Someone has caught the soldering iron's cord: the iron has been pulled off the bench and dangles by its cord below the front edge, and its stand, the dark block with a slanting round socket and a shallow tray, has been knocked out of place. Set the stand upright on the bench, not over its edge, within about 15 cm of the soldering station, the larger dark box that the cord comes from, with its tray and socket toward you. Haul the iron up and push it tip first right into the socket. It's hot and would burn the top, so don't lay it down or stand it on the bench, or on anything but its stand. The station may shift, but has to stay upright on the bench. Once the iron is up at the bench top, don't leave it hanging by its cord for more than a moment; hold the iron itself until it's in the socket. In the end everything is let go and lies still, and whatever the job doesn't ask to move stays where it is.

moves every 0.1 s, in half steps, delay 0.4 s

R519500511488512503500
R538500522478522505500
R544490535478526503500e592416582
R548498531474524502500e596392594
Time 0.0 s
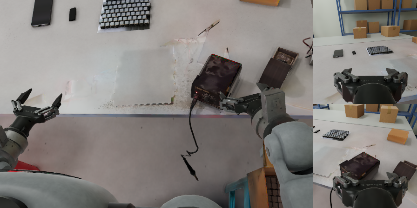C562 R539680352484558580598498521103e564634203 L395681360519529594598504479102e358653200

R546502527474524502500
R550498529474526502500
R546498531474526502500e551404601
R552492535476526500500e534428596
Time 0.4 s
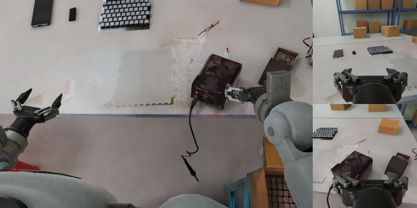C562 R546680356493569573600505504103e573627214 L395681360519529594598504479102e358653200

R560494530474526500500
R550494535476526504500
R553492539476528506500
R555492536474530506500
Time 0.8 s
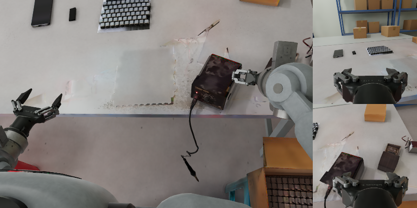C562 R554681361503582558598508484103e584612233 L395681360519529594598504479102e358653200

R559494538472532504500e499460600
R557492538474528502500e492460597
R546492531482520501500e493468573
R534500524490512499500
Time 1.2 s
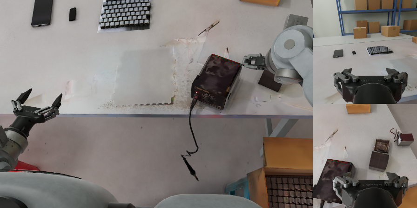C562 R561682365508589544595507469103e586607246 L395681360519529594598504479102e358653200

R521514513492508501500
R513516511494506500500
R513512509496506500500
R509510507496506500500
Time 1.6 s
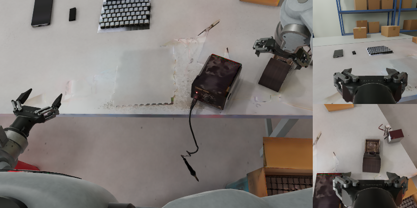C562 R570681370511596527588503452103e585601263 L395681360519529594598504479102e358653200

R508510505496504500500
R509510507496504502500
R509512507
R506506506
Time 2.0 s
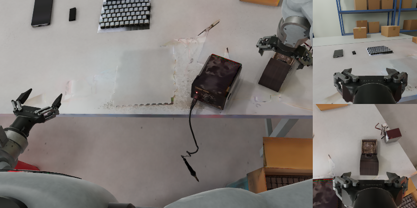C562 R573684372512597522585501447103e584600268 L395681360519529594598504479102e358653200

hold
hold
hold
hold
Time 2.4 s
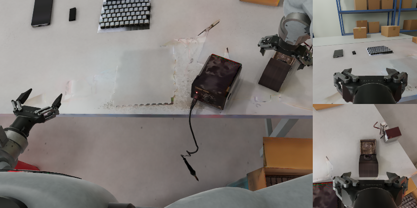C562 R575687373512597519583501445103e583600271 L395681360519529594598504479102e358653200

hold
hold
hold
hold
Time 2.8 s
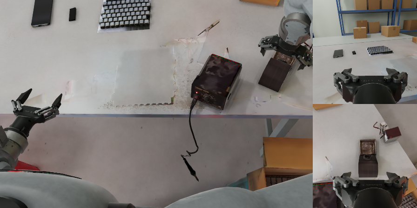C562 R575687373512597519583501445103e583599271 L395681360519529594598504479102e358653200

hold
R502524506498498498500
R507542510498496498500
R507548508498496500500
R510536505500496500500
R508524503
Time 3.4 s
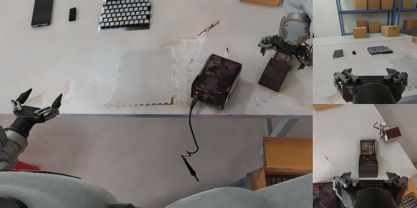C562 R575687374512597519584500445103e583599271 L395681360519529594598504479102e358653200

R506520502
R502518504
R502520500
R502518500e497490512
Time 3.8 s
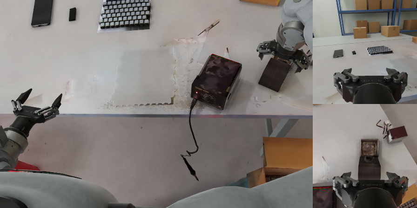C562 R576695376511597519585500448103e582598274 L395681360519529594598504479102e358653200

R502518500e497486514
R504514502
R504514502
R502508502500500498460
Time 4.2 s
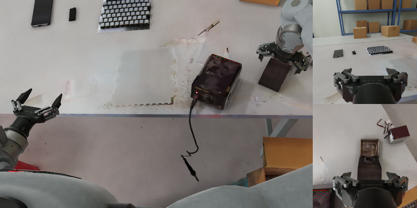C562 R576698376512597519586500448103e582599276 L395681360519529594598504479102e358653200

R500506498498500500460
R500502498498500500460
R502502498500502500460
R500502498500500500460
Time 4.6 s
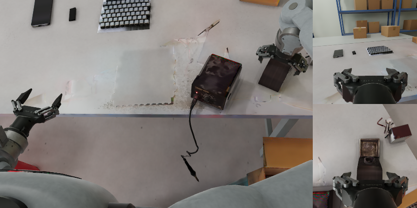C562 R577701377512597519586500448098e581597277 L395681360519529594598504479102e358653200

R500502498500500500460
R500502498500500500460
hold
hold
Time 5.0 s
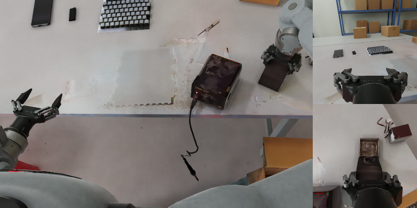C562 R577701377512597519586500448068e581597278 L395681360519529594598504479102e358653200

hold
hold
hold
hold
hold
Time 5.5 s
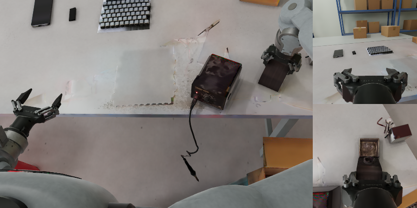C562 R577701377512597519586500448068e581598278 L395681360519529594598504479102e358653200

hold
hold
hold
hold
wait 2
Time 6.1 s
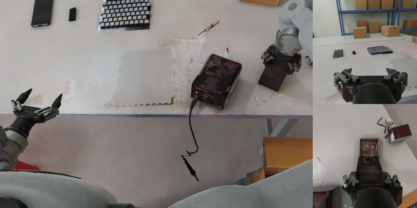C562 R577701377512597519586500448068e581598278 L395681360519529594598504479102e358653200

R496454500506496498490
R492406501512492497490
R485370515524484494490
R476364526532478492490
R465394516530472494490
R461414515530470494490
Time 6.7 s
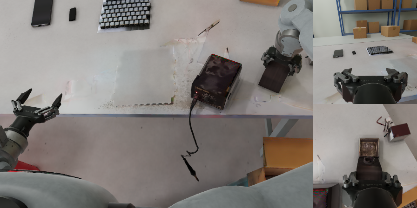C562 R577698375513597520586499450068e582596275 L395681360519529594598504479102e358653200

R463434511528470494490
R461442511526468494490
R459446513526466494490
R459450513524466494490
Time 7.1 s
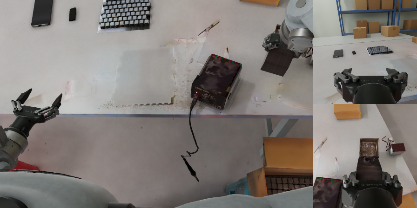C562 R572677377512591539594502465068e586592261 L395681360519529594598504479102e358653200

R459460511522466497490
R459462513520466497490
R459466513518466495490
R459468513518466495490
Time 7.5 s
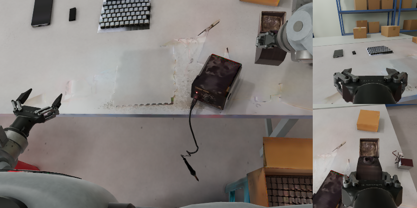C562 R566669378506584554599502486068e588591252 L395681360519529594598504479102e358653200

R459470511518464495490
R461472511516464495490
R461474513514464495490
R463476514516464495490
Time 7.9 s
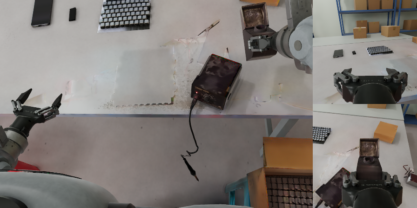C562 R557665379493577564599499511068e588591245 L395681360519529594598504479102e358653200

R463478516514464493490
R463480514512464493490
R461480517512464493490
R463480516514464493490
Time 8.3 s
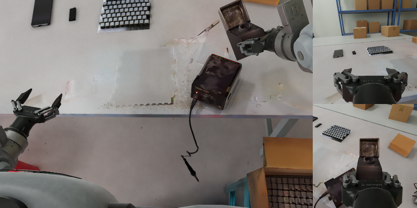C562 R546662379476571566591493541068e588591244 L395681360519529594598504479102e358653200

R463480516512464493490
R465482516510464493490
R465482518509462491490
R463484516509462491490
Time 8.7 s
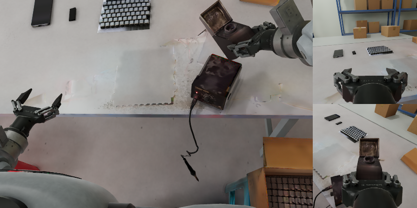C562 R538661380462568562576486563068e588591247 L395681360519529594598504479102e358653200

R463486518509464491490
R465488518509464491490e491508549
R465488516509464491490e489510551
R463488518507464491490
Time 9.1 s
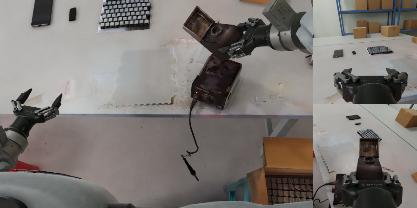C562 R530661380449569552555479581068e587591255 L395681360519529594598504479102e358653200

R463492516507462489490
R465490518507464489490
R467492518505464490490
R465496518505464488490
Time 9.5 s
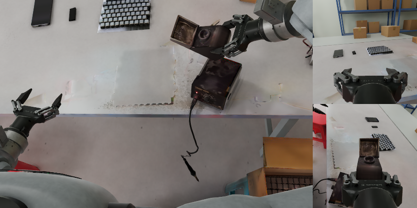C562 R522663380441571539529473592068e585592265 L395681360519529594598504479102e358653200

R465498518507464487490
R465498516505464488490
R467502516505464486490
R467502518505464486490e464502563
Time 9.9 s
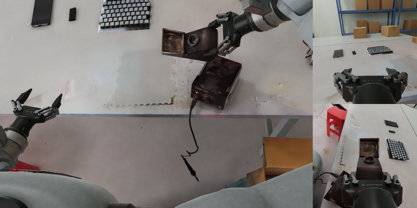C562 R516665380438575525504471596068e582591275 L395681360519529594598504479102e358653200

R469504516503466486490e460502563
R467506518503466486490
R469510516503466486490
R471512516503466484490
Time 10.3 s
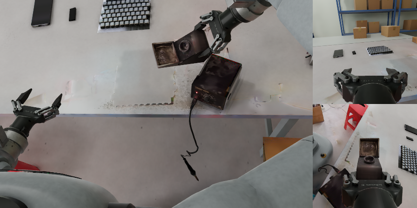C562 R509668381442581510476471592068e576591288 L395681360519529594598504479102e358653200

R473516516503466482490
R473520514503466482490
R475526514503468482490e441480554
R479534511503468480490e439480550
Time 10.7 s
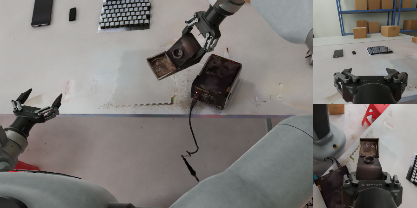C562 R504673381451587496449475583068e568591300 L395681360519529594598504479102e358653200

R483544513503468478490
R483550513503468478490
R487552509501476484490
R488542507501484490490
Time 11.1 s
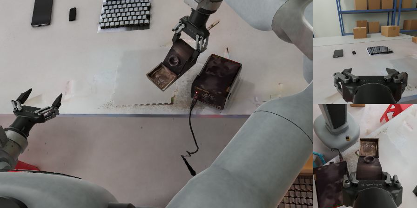C562 R499681381468593484426485565068e556590312 L395681360519529594598504479102e358653200

R493532511501490492490e465496520
R493524509502492494490e467492518
R495516510502492496490
R497504512504494498490
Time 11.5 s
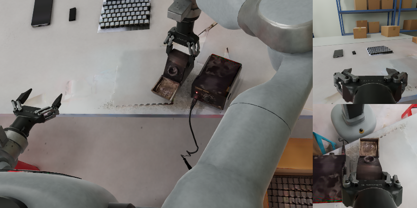C562 R497693381485597479413497549068e545592320 L395681360519529594598504479102e358653200

R495504510
R495504508
R495508508e486494507
R495506510e486492507
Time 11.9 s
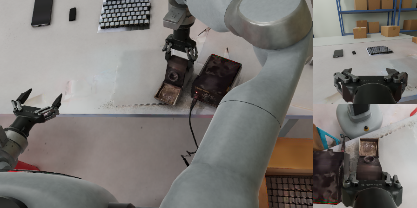C562 R497699381490597478410501543068e540592323 L395681360519529594598504479102e358653200

R497506510
R498508506
R498508504
R500508500
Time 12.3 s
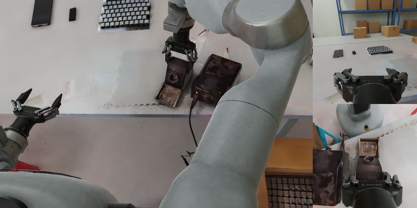C562 R497701382490597479409500542068e539593323 L395681360519529594598504479102e358653200

R500508500
R500508500
R500508500
R500508500
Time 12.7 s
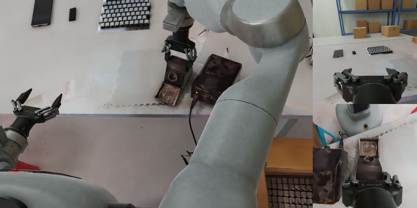C562 R496701383490597480409500542068e538592324 L395681360519529594598504479102e358653200

R500508500
R500508500
R500508500
R500508500
R500508500
R500508500500502500519
R500508500500502500519
R500506500500500500516
R498494506502500500505
R496494506
R496496504
hold
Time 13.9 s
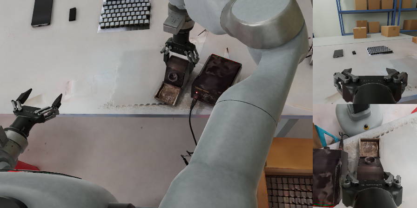C562 R497703382490597479410500543083e538593324 L395681360519529594598504479102e358653200

R502468504
R506440506500502500500
R509424511
R511436483498512502500 Le484494505
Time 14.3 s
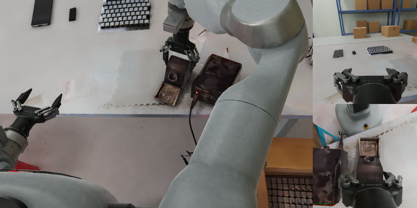C562 R497703383490597480410500543085e538593324 L395681360519529594598504479102e358653200

R513448457498520506500 Le480494505
R518456445498522506500
R514464437498522506500
R509470431498522506500e563460446
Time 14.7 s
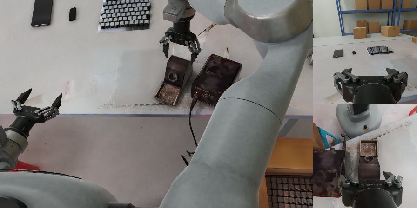C562 R497693384490597480410500544085e540588323 L395681360519529594598504479102e358653200

R511476431496522506500e557462446
R516482435496522504500 L527494488494506502500
R514488437498522506500 L553488476490512507500
R512490435498522506500 L568476471490514507500
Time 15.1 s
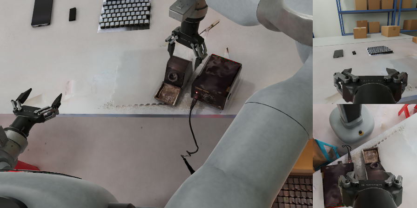C562 R500684375484597481418498558085e552581315 L395681360519529594598504479102e356652200

R507492457498512504500 L543482481494508502500
R505496462498512504500 L545482483494508502493
R509500457498520506500 L555490476490512507493e476504524
R516502445496524506500 L570480473490516507494e472508534
